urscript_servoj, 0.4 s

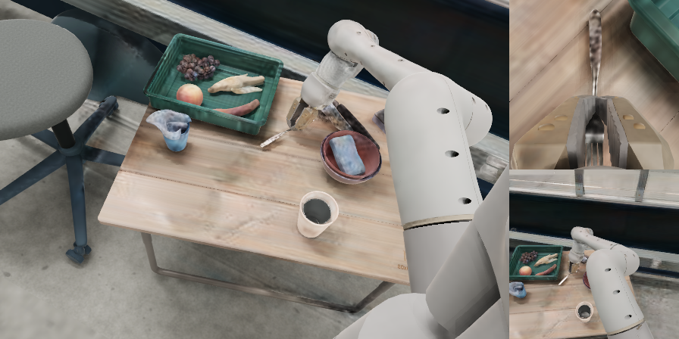R joints 15 71 28 36 2 85 -105, 674 91 31, -35 36 -86, 72 69 -1, 10. Camera -64 182 859, 57 -1 -82, 16 -98 12
servoj([0.2693, 1.2473, 0.4969, 0.6242, 0.0292, 1.4868, -1.8307])
rq_move(238)

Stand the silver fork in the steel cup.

servoj([0.2833, 1.1922, 0.4372, 0.6606, 0.0972, 1.4893, -1.8326])
rq_move(255)
